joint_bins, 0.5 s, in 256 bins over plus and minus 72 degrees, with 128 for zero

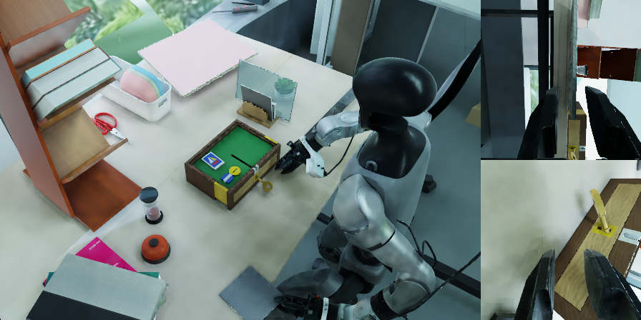R joints -23 -50 41 -23 -44 -6 37, 253 -33 36, 42 63 -65, 36 54 76, 26. L joints 50 7 9 9 -109 11 -61, 58 276 2, 93 38 0, -1 0 100, 23. Camera -129 679 1012, 38 -52 -76, -81 -59 0

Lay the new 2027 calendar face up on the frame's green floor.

128 128 128 128 128 128 128 78 126 124 134 128 132 132 132 65
